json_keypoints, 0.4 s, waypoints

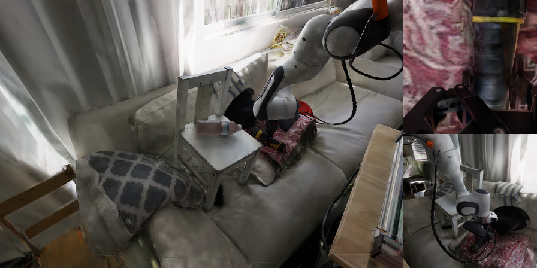R 527 -189 130, -3 1 -100, 2 100 1, 53. Camera 253 614 892, 52 -54 -67, -74 -67 -4
{"arm": {"points": [530.3, -190.3, 250.1, 526.2, -226.0, 129.8, 527.4, -152.7, 130.4]}}

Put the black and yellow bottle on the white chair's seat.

{"arm": {"points": [530.6, -189.8, 248.1, 530.0, -200.1, 128.1, 530.6, -178.3, 128.2]}}
